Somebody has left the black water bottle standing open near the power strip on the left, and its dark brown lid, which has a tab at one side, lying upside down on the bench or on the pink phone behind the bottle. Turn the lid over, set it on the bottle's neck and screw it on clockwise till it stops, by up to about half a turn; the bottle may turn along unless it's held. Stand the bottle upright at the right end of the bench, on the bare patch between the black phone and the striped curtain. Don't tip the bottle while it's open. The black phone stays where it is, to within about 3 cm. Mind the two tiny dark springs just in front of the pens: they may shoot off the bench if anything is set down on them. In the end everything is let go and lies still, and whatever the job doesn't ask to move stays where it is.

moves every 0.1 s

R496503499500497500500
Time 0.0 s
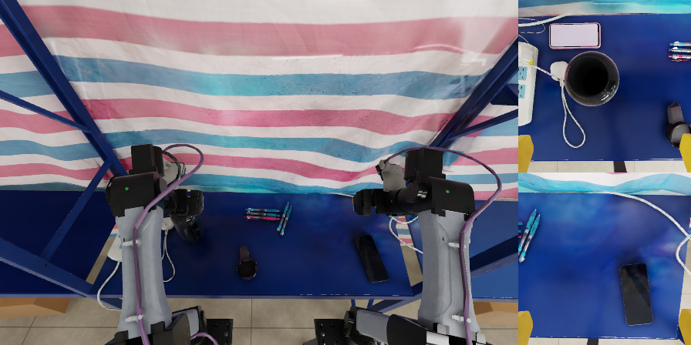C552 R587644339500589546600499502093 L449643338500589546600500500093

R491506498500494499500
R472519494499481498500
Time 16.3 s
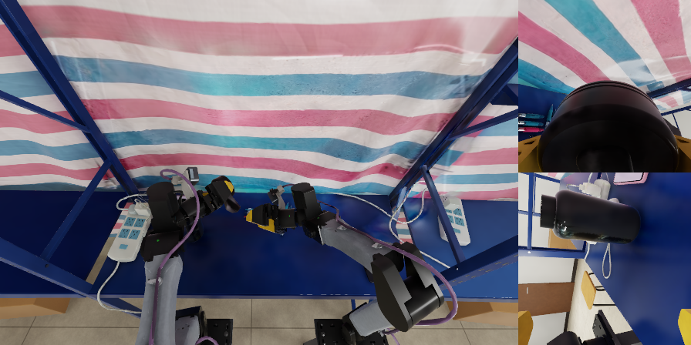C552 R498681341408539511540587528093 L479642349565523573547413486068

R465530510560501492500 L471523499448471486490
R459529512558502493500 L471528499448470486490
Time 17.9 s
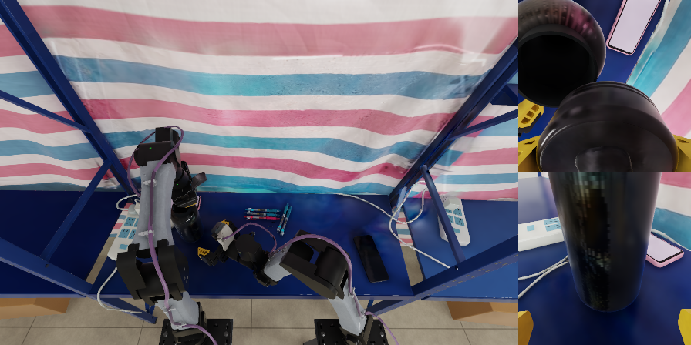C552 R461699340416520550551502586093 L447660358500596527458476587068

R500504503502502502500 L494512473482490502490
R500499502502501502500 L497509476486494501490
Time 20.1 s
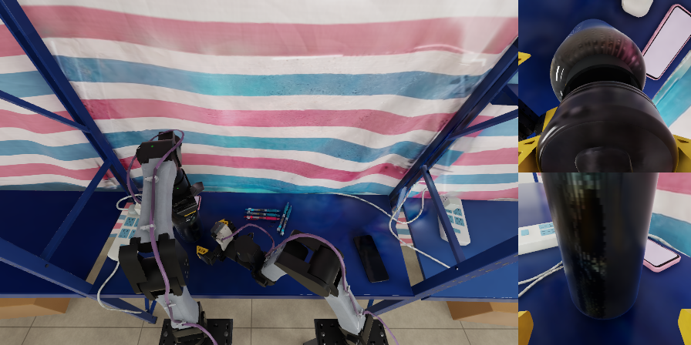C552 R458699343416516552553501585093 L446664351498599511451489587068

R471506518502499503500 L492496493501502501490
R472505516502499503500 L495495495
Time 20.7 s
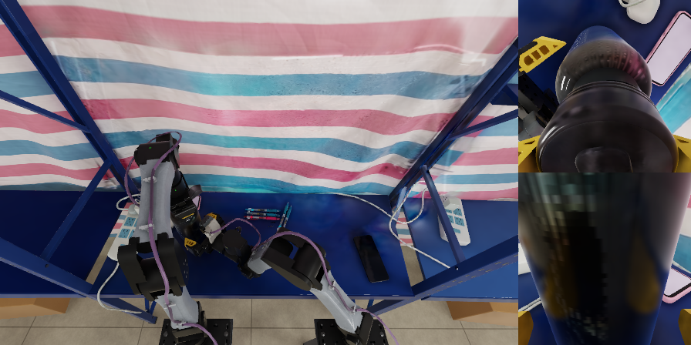C552 R447699349415509552553501585093 L445665349498600509451491587068

R483511509 L498517501494502499490
R484511509500499500500 L498520501493502499490
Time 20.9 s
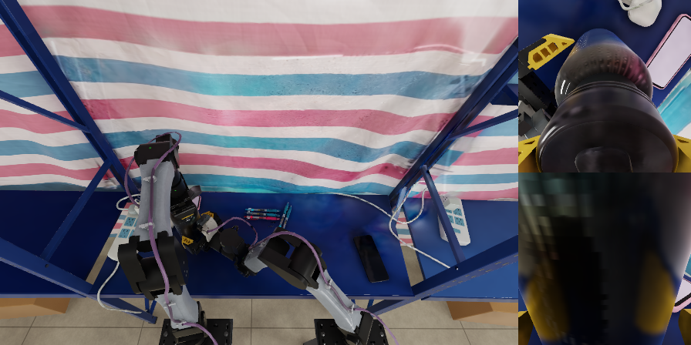C552 R445699351415507552553501585093 L444667349498600506451493587068

R488511506 L500523501492502498490
R492511504 L500521501493502498490
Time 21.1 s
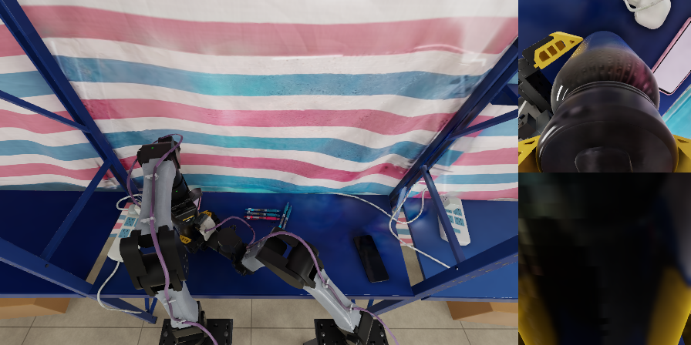C552 R443700352415506552552501585093 L444670349499600502451497587068

R496510502 L500515501495503498490
R497509501 L500511501496503499490
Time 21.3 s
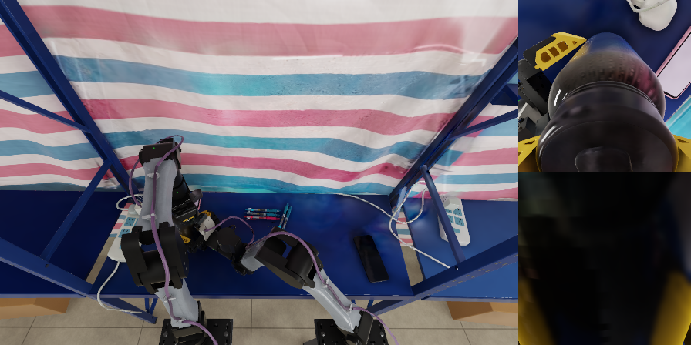C552 R443700352415506552552501585093 L444672350499600500451500587068

R497509501 L500507501498502499490
R498510501 L500505501498502499490
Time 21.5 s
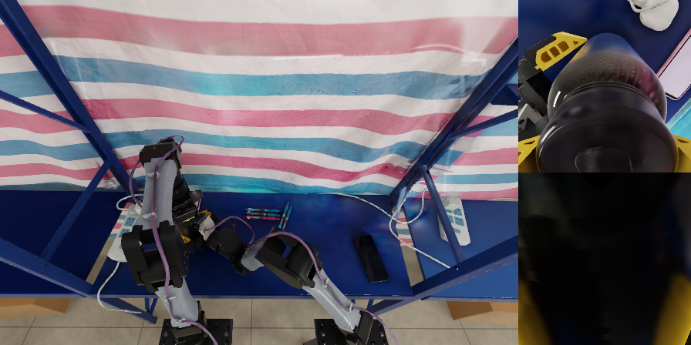C552 R442700352415506552552501585093 L444673350499600499451500587068

R498509500 L500505501
R499507500 L500504501
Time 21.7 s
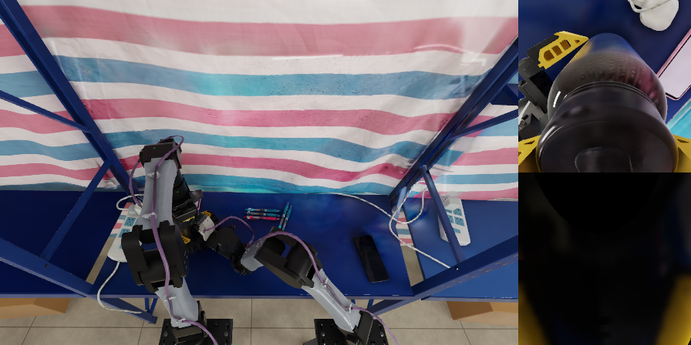C552 R442702352415508552552501585093 L444673350499600499451500587068

R499503500 L500504501
L500504501
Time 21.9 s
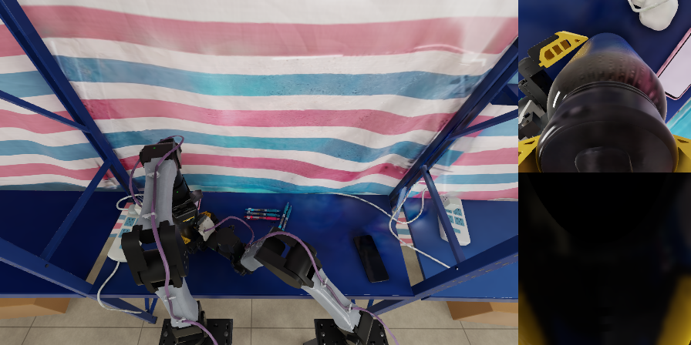C552 R442702352415508552552501585093 L444673350499600499452500588068

L500504500
L500504500
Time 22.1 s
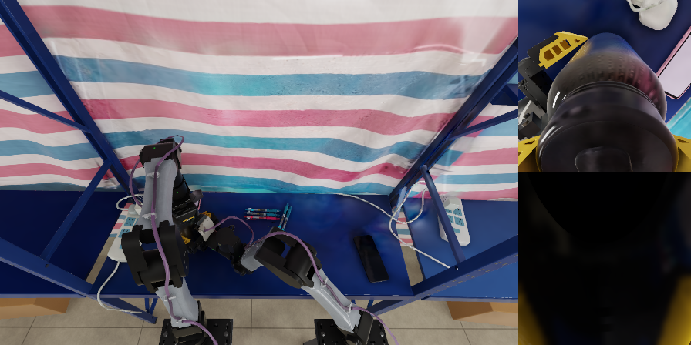C552 R442702352415508552552501585093 L444673350499600500452500588068

L500504500
L500504500
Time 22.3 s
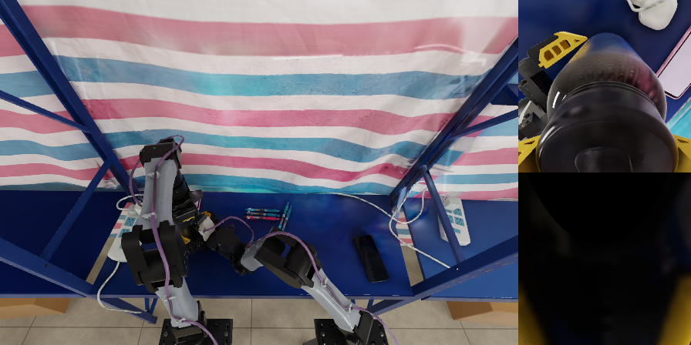C552 R442702352415508552552501585093 L444673350499600500453500588068

R500499500500500500478 L500504500
R500500500500500500478 L500504500
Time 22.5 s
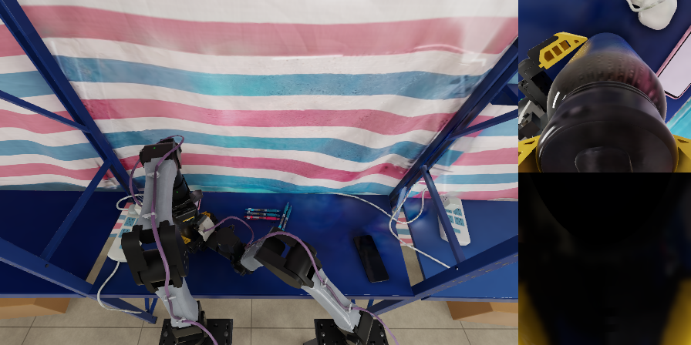C552 R442702352415508552552501585090 L444673350499600500453500588068

R500500500500500500482 L500504500
R500499501500500500482 L500504500
R500500501500501500482 L500504500
L500504500
L500504500
L500504500
L500504500
L500504500
L500504500
L500504500
L500504500
L500504500498511499490
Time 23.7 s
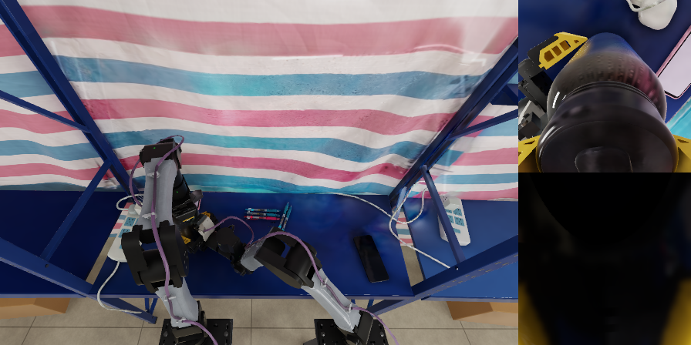C552 R442702352415508552552501585090 L444673350499600500454500589068

L500504500498522499490
L500505500498530499490
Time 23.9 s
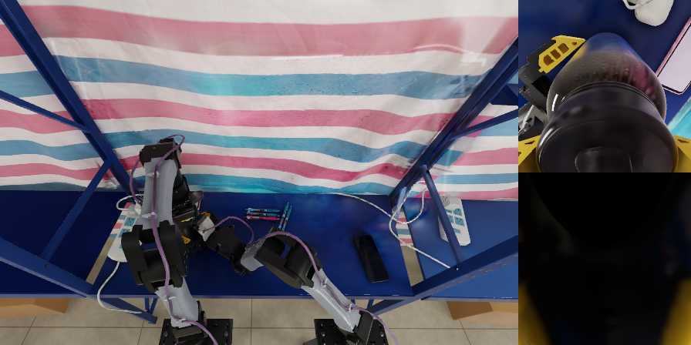C552 R442702352415508552552501585090 L444673350499600500463500593068

L501505500499535499490
L501505500499537499490
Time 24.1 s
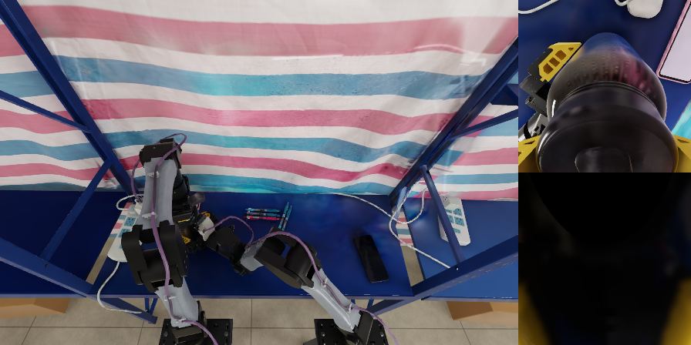C552 R442702352415508552552501585090 L444673350499600499478500598068

L500504500499538499490
L500502501499539499490
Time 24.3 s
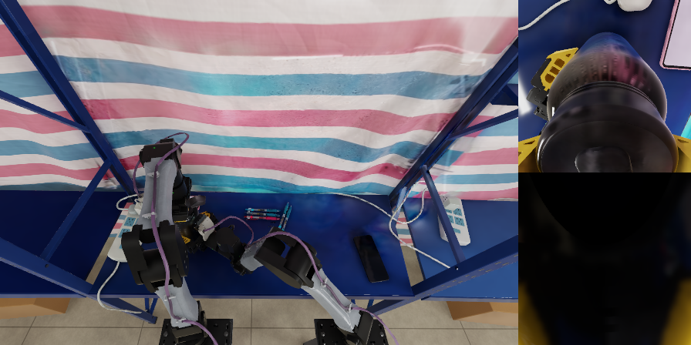C552 R442702352415508552552501585090 L444673350499600499496501600068

L500502501499539499490
L500502502499539499490
